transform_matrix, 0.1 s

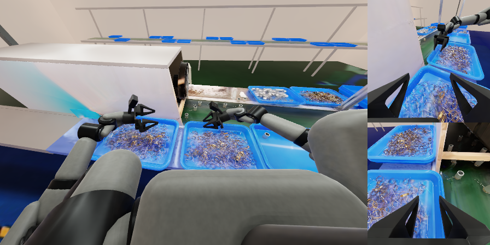R 472 -67 64, 7 83 -55, 100 -10 -1, 44. L 439 204 149, 33 -91 -26, -94 -34 0, 89. Base. Camera 62 57 501, 69 0 -72, 0 -100 0
right matrix: 0.062 0.995 0.074 0.472 0.551 -0.096 0.829 -0.067 0.832 -0.010 -0.554 0.064; gripper: 0.044
left matrix: 0.087 -0.940 0.329 0.439 -0.248 -0.340 -0.907 0.204 0.965 -0.003 -0.263 0.149; gripper: 0.089
base: 0.000 0.000 0.000

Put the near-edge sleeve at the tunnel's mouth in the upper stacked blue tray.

right matrix: 0.096 0.993 0.071 0.517 0.508 -0.110 0.854 -0.067 0.856 -0.046 -0.515 0.056; gripper: 0.045
left matrix: 0.086 -0.940 0.329 0.439 -0.248 -0.340 -0.907 0.204 0.965 -0.004 -0.262 0.148
